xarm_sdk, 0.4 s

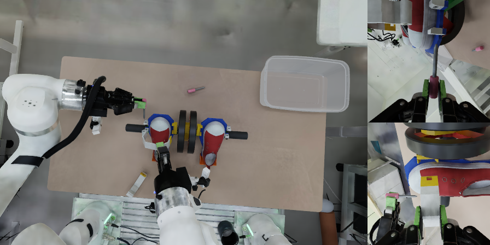R 386 81 223, 61 31 -73, -77 -1 -64, 26. L 531 158 207, 3 -92 -39, 61 33 -72, 12. Camera 448 11 819, 5 0 -100, 8 -100 0
right.set_servo_cartesian([386.3, 80.8, 222.9, -138.7, 13.1, -77.7])
right.set_gripper_position(264)
left.set_servo_cartesian([531.4, 158.3, 207.2, -118.4, 34.7, 164.7])
left.set_gripper_position(125)

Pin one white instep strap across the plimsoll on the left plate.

right.set_servo_cartesian([390.8, 82.9, 217.5, -137.6, 12.4, -78.5])
right.set_gripper_position(2)
left.set_servo_cartesian([531.4, 158.4, 207.3, -118.3, 34.7, 164.8])
left.set_gripper_position(0)
